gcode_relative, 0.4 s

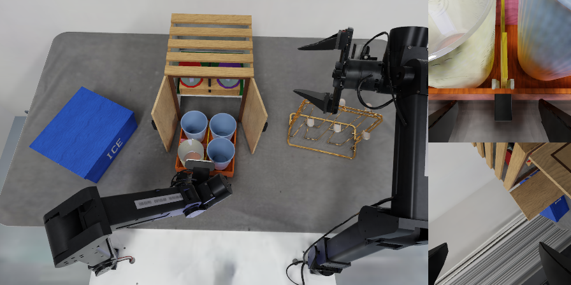R 373 -179 394, 31 90 -30, -60 -6 -80, 86. L 246 36 23, 60 -3 -80, -5 -100 -1, 75. Camera 1 1 855, 40 0 -92, 2 -100 1

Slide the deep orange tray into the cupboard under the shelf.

T1 G91 G1 X0.0 Y0.0 Z0.0 A0.0 B0.0 C0.0 S86.1
T2 G91 G1 X0.2 Y0.0 Z-0.6 A0.0 B0.0 C0.0 S75.8
